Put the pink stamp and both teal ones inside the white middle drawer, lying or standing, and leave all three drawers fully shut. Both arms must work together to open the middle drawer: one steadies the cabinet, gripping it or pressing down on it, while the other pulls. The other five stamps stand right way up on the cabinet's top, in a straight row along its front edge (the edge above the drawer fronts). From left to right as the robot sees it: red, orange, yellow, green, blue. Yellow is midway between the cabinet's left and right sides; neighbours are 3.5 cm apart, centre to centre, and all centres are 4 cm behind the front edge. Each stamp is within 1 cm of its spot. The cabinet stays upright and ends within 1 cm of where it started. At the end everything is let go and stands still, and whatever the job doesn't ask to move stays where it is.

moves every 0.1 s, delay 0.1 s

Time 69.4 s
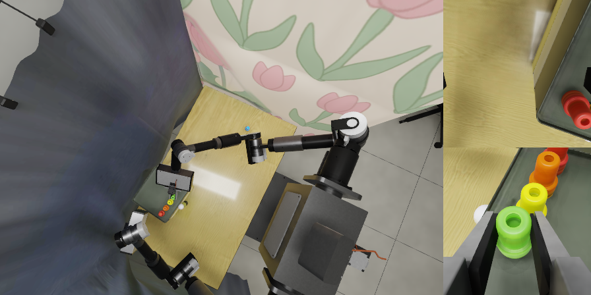C583 R444774227482567428403499524017e538759293 L413766197491599494525508596081e452752146

R500502500
Re499498504
hold
hold
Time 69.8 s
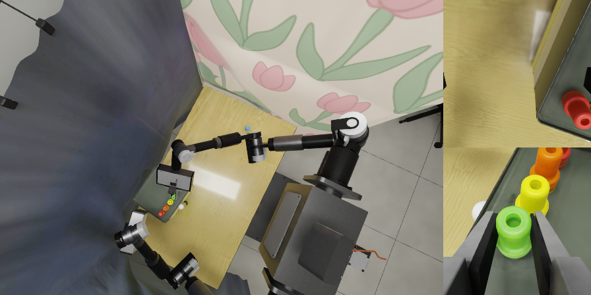C583 R444775226482567428403500523017e538759294 L413766197491599494525508596081e452752146

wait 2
R500502501
R499504502
R499504502e499496515
R500504502e499495519
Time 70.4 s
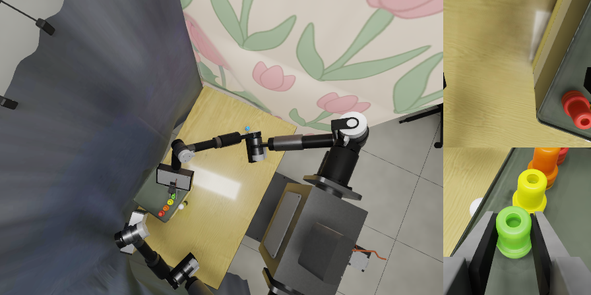C583 R444776226482566427403500523017e538759295 L413766197491599494525508596081e452752146

R500504505501500500514
R500501502501500500514
hold
Re499496508
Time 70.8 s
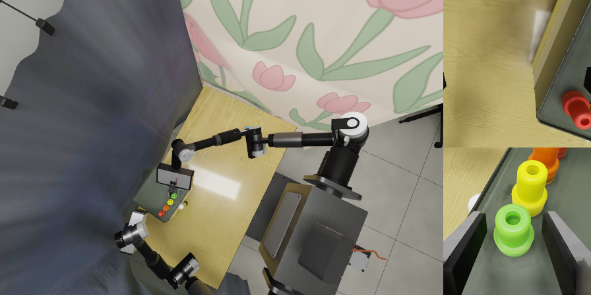C583 R444777227482567428403500524032e538758300 L413766197491599494525508596081e452752146

R502491505e498494515
R503482512
R519481522502502502500
R535484531503505503500
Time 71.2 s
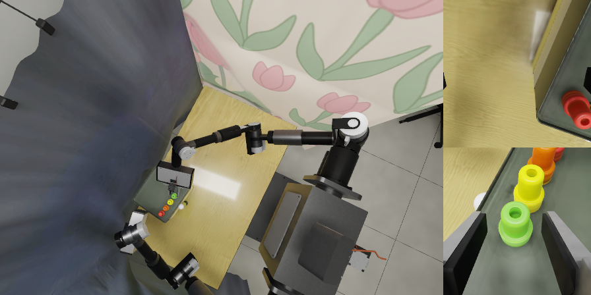C583 R447770232481568429403498525032e541760306 L413766197491599494525508596081e452752146

R546495536504506504500
R552504539504506504500e544533536
R553514539512512491519e526516525
R552519539520519478519
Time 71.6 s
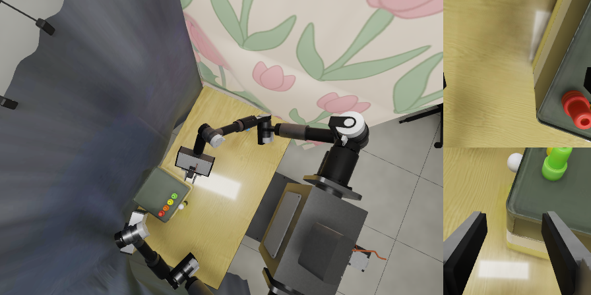C583 R469772251474577442408498539047e552770312 L413766197491599494525508596081e452752146

R549518536521520479500
R549520538521521482500e506529415
R549521531519522485500e513528409
R547523528520522487500
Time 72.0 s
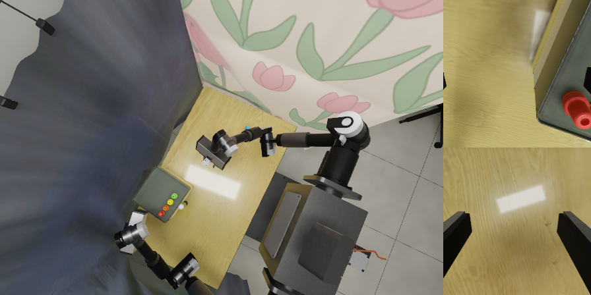C583 R491781269486597480428504569050e557777298 L413766197491599494525508596081e452752146

R544527532512514490500
R541531536503507493500e534523495
R538536541497503494500e538524499
R535537538491499495500
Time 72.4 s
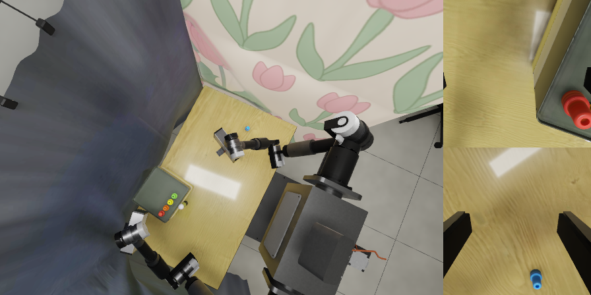C583 R510794285497599490440507580050e569786289 L413766197491599494525508596081e452752146

R534538542491498496500
R533539543491498496500
R533536542498503493500e532511518
R531532540506506490500e526508514
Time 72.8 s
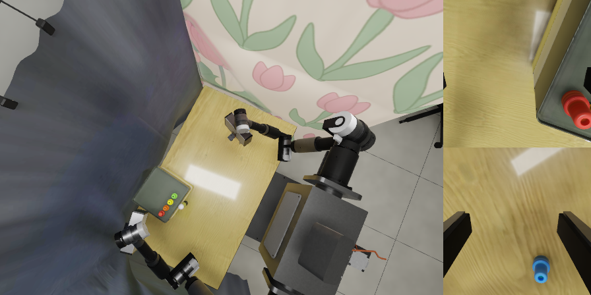C583 R525810305505598480442519580050e584793296 L413766197491599494525508596081e452752146

R525525531516509489500
R521519527524513488500
R514512517519508491500
R508508511513504495500e503502488
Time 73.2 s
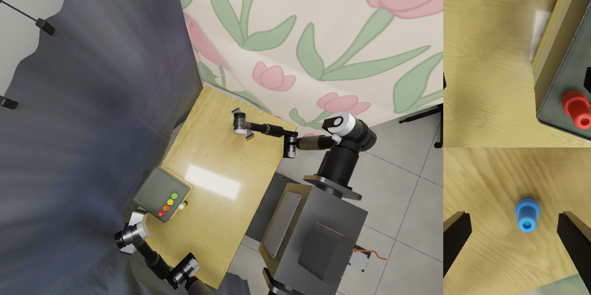C583 R535818316521598504458505591050e591795299 L413766197491599494525508596081e452752146

R503504505507502498500e501502486
R499502496
R497500499
R497500499
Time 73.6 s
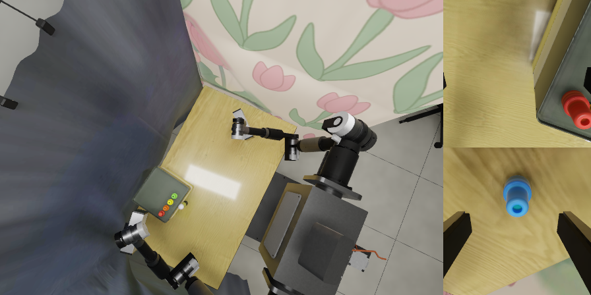C583 R536819317523597510460500592050e592795296 L413766197491599494525508596081e452752146

R497500499
R497500499
R498500500
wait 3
R503511502
R506522504
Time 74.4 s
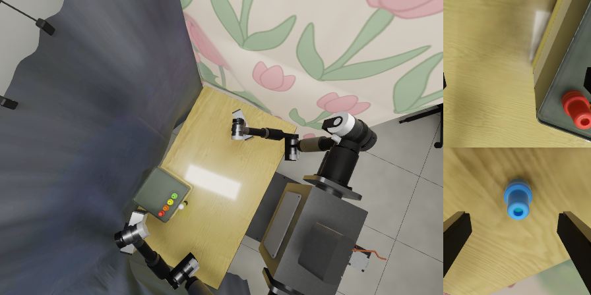C583 R536821318522597510460500592050e594796296 L413766197491599494525508596081e452752146

R508525504
R508524504e515504488
R505514503500500500460e507503486
R502503499499500500460
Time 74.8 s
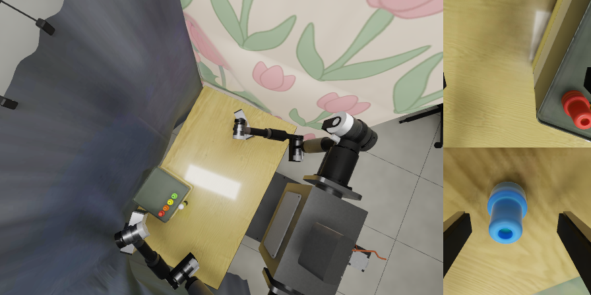C583 R539831319523597510460500592024e599797295 L413766197491599494525508596081e452752146

R500500499499500500476
R500500500500500500483
R500500500500500500483
R500500500500500500483
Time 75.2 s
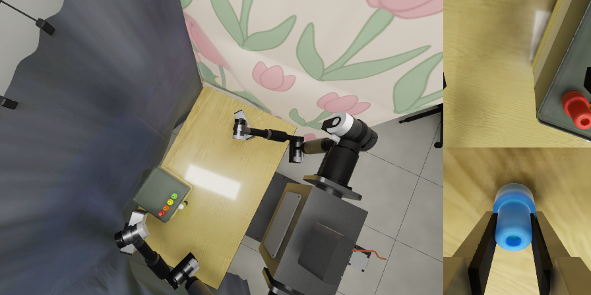C583 R539831320523597510460500592017e598797293 L413766197491599494525508596081e452752146

R500489500
R500479499
R494467497500498501490
R489457494499496501490
R472466485498481504490
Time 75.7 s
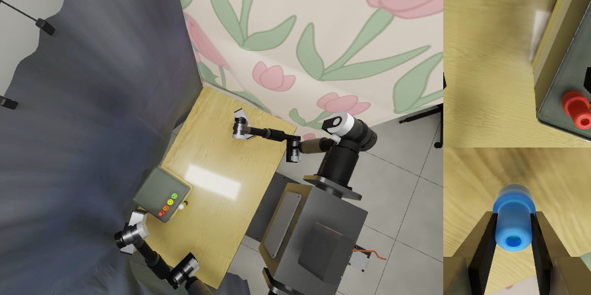C583 R538817318523597509458501591017e592795295 L413766197491599494525508596081e452752146

R457478476497466507490
R453483472499463506490
R451485470500463505490
R451485469501462505490
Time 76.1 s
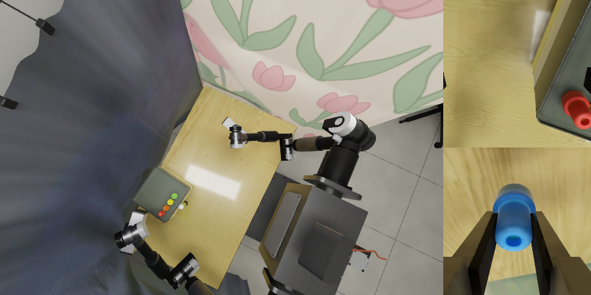C583 R517809306507599515416498554017e580791298 L413766197491599494525508596081e452752146

R450485470503462505490
R454483469505463504490
R457480468506463504490
R461478467505463502490
